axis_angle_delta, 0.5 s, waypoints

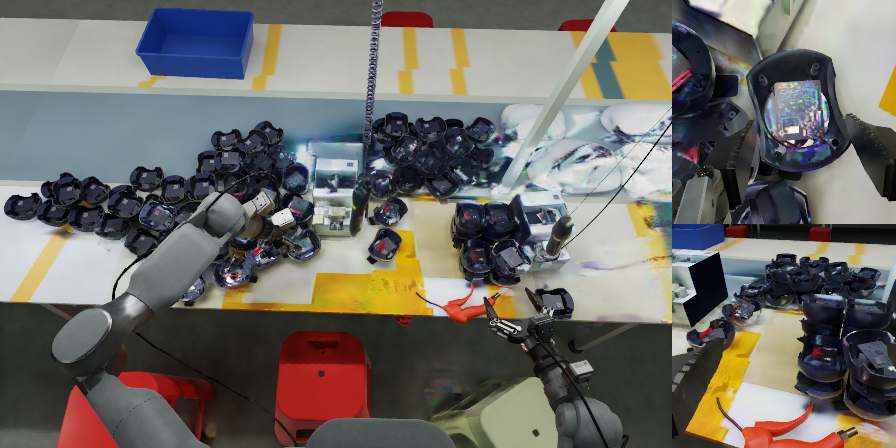R 422 -331 221, 93 25 -26, 26 -97 -1, 100. L 613 171 79, 24 -44 -87, -88 -48 0, 56. Camera 64 43 1148, 49 1 -87, 3 -100 0

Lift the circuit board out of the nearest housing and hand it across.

left position: 0.8 -2.0 -4.6; rotation: 0.57 0.63 -0.52 0.8; gripper: 5.5
